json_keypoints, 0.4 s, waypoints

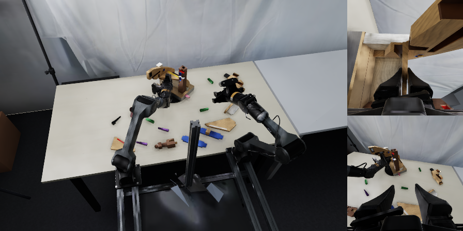R 238 -225 272, 84 20 -51, 26 -96 5, 50. L 551 -14 129, 95 -32 0, 0 0 100, 10. Camera -560 166 1146, 62 -12 -78, -18 -98 0
{"right": {"points": [136.9, -248.2, 333.0, 228.7, -190.9, 270.4, 246.7, -258.2, 274.1]}, "left": {"points": [437.3, 24.1, 128.4, 551.0, -14.0, 143.8, 551.1, -14.1, 113.9]}}

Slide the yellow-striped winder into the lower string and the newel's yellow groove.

{"right": {"points": [136.7, -248.3, 333.1, 228.6, -191.0, 270.7, 246.6, -258.2, 274.4]}, "left": {"points": [437.6, 26.0, 130.3, 551.4, -10.8, 160.3, 552.0, -11.5, 103.4]}}
